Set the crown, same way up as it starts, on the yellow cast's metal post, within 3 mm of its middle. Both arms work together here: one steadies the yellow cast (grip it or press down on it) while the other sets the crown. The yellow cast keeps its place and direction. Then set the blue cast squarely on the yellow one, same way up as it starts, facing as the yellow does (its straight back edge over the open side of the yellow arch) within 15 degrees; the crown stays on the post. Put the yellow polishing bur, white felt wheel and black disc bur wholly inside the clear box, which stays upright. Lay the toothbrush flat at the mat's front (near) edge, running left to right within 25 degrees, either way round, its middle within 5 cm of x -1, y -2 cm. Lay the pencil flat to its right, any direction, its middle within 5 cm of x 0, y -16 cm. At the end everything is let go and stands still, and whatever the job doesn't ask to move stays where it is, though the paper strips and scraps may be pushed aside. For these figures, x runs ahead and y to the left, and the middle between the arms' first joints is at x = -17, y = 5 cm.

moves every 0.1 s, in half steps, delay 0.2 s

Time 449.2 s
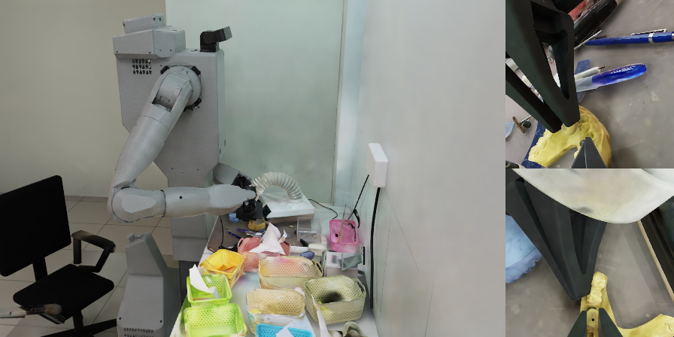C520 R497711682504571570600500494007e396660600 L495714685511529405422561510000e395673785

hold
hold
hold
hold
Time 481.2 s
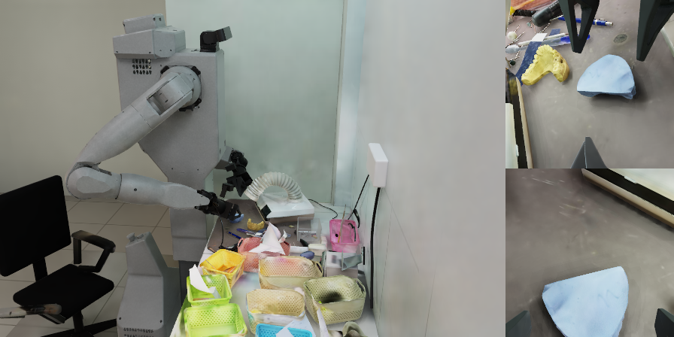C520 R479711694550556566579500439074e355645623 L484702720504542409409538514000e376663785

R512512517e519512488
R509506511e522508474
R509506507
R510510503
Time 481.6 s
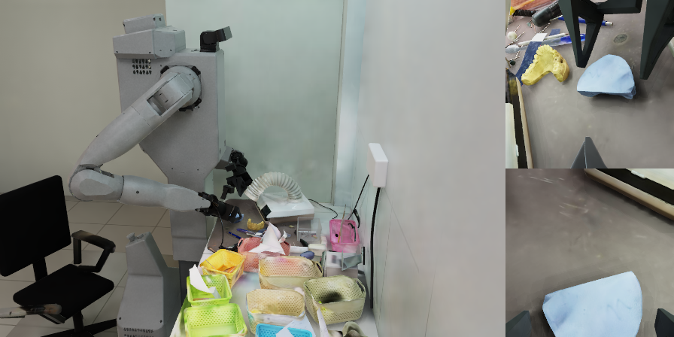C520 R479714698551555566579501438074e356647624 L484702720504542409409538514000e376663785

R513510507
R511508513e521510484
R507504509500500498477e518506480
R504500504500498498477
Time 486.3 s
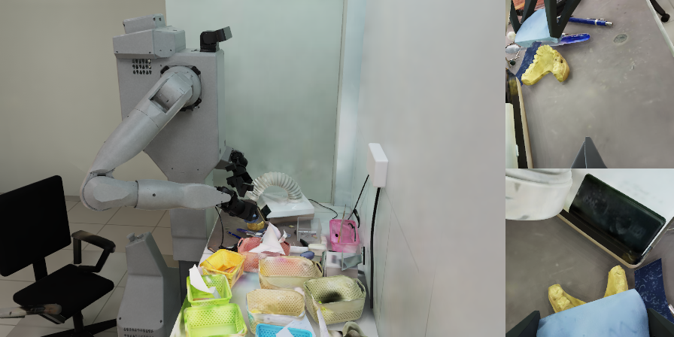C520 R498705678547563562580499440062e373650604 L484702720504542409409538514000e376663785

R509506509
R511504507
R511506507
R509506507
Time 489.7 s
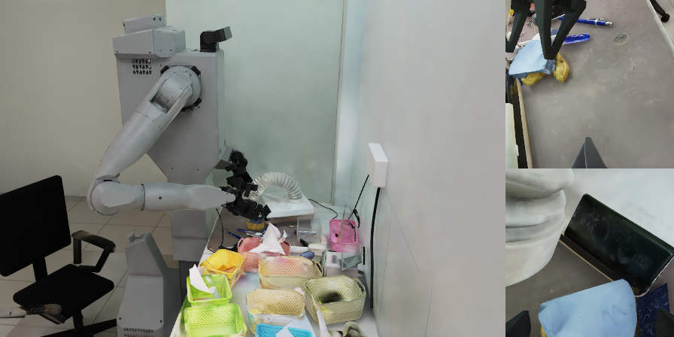C520 R501706682548562562580498440075e377654607 L484702720504542409409538514000e376663785

R481478486
R487490493
R494496499
hold
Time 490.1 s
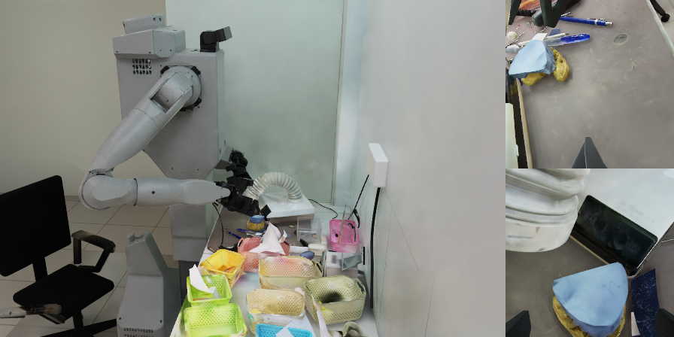C520 R497700678549562561580498440075e373648603 L484702720504542409409538514000e376663785

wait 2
R502518504502498500506
R507538509506496499506
R513552513508496499511
R517550510506498499508
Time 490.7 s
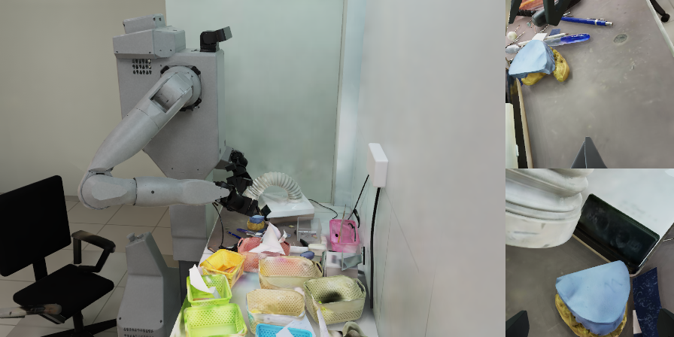C520 R497702679548562563580498440078e373648603 L484702720504542409409538514000e376663785

R517532508506500497505
R513524509500500500500
R511524509496500502500
R509514509
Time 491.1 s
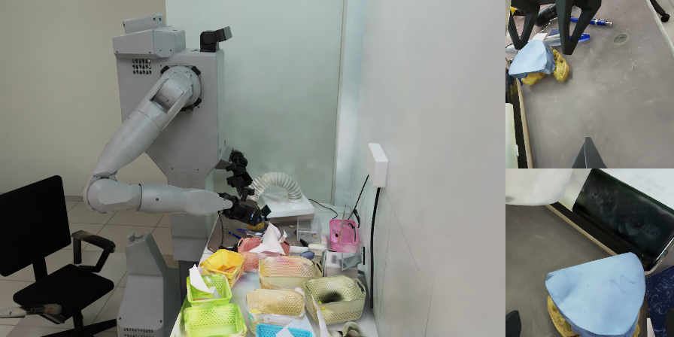C520 R499710680547559566581500442087e376652605 L484702720504542409409538514000e376663785

R511512505498500500500
R509512505496500502500
R509516507
R509508507
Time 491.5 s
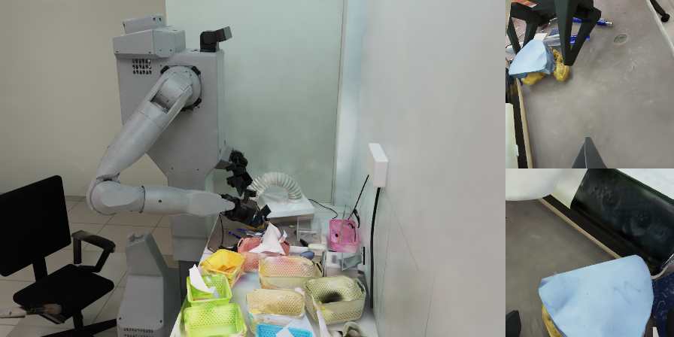C520 R500714682545561565582501442087e378654606 L484702720504542409409538514000e376663785

R507510505496500500500
R507512505
R509512507496500500500
R508508503
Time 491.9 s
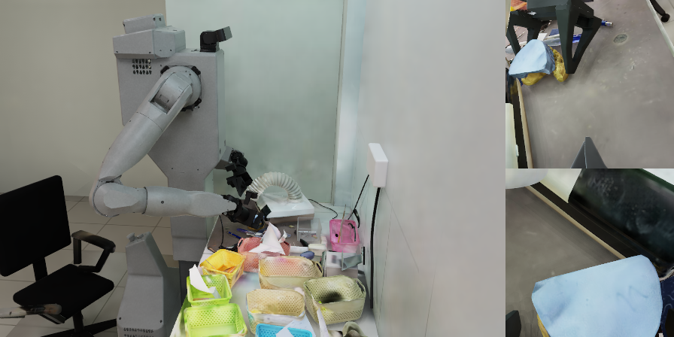C520 R501716683544563564582501442087e379656607 L484702720504542409409538514000e376663785

R506502501
R504500500
hold
hold
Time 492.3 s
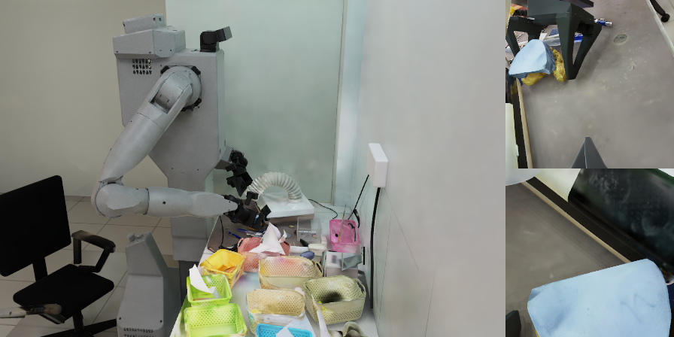C520 R501717684544564563582500442087e380657608 L484702720504542409409538514000e376663785

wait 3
R500500500500502500478
R500500500500502500478
R498500500500500502487
R498500500500500502495
R498500500500500500495
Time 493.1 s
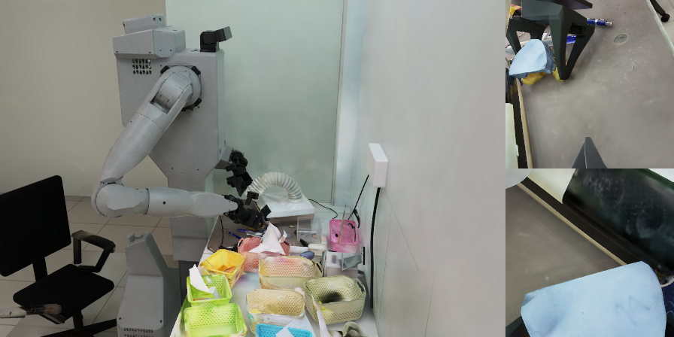C520 R502717684545564562581500442070e380657608 L484702720504542409409538514000e376663785

R498500500500500500495
R500500498500500500505
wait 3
R500500500502504500500
R500500500500508500500
R496500500500514500500
R496500500500516502500
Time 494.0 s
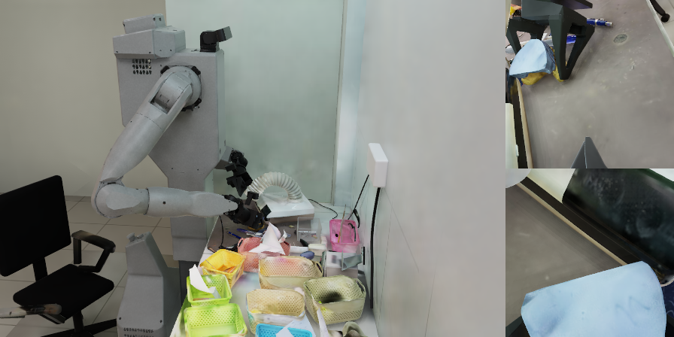C520 R502717684546564562581500441070e380657609 L484702720504542409409538514000e376663785

R496502500502516502500
R498502502502516502500
R498502500500510500500
R496502500
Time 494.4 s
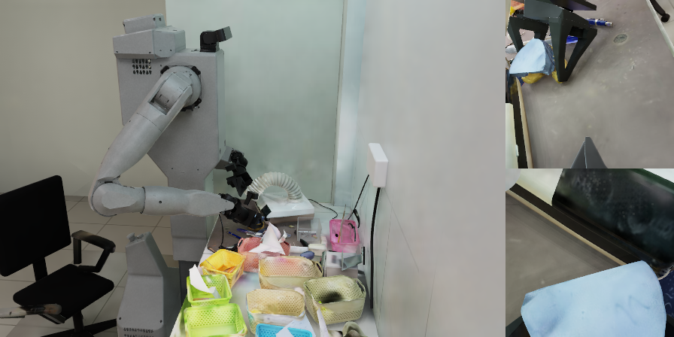C520 R502717684552564557574500433070e376658613 L484702720504542409409538514000e376663785

hold
hold
hold
R498502500500500502516
R498502500500500502516
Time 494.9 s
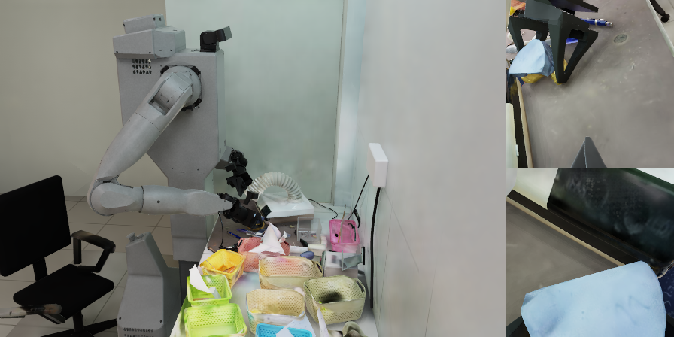C520 R502717684554564555572500431070e374658615 L484702720504542409409538514000e376663785

R500500500500500500511
hold
hold
hold
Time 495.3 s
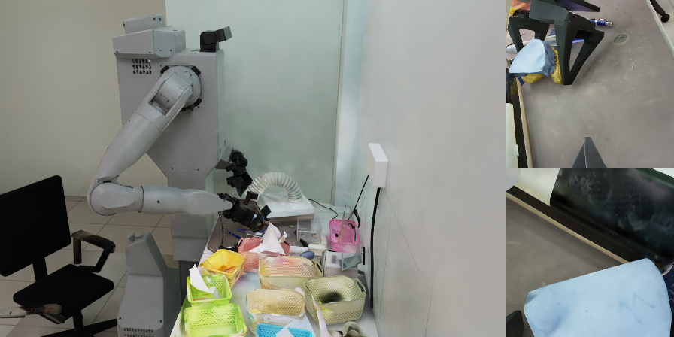C520 R502717684553564556572501431084e374657615 L484702720504542409409538514000e376663785

R495480492506500495500
R491460487509500493500
R478448476509498491500
R467448473507498493500
R467462475506498495494
R470476483504498498494
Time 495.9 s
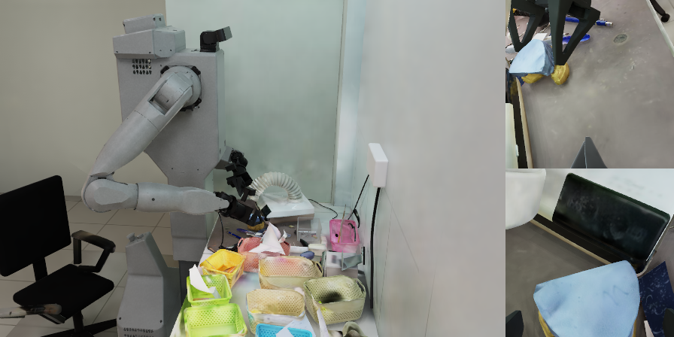C520 R500709681556558559572501430084e370653613 L484702720504542409409538514000e376663785

R483488494
R494496499
hold
hold
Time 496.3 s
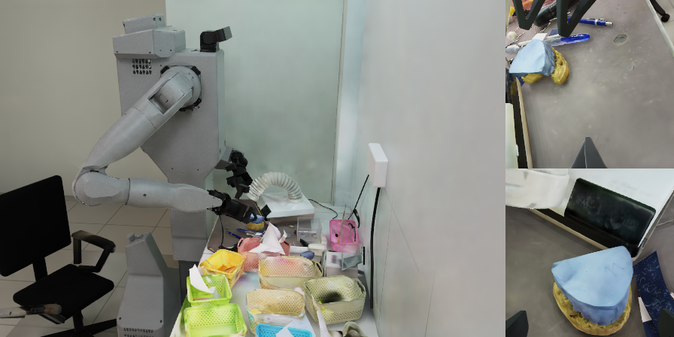C520 R495705677557556560572501431078e365647610 L484702720504542409409538514000e376663785

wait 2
R511506509
R518512516
R520510516
R517512512500502498500
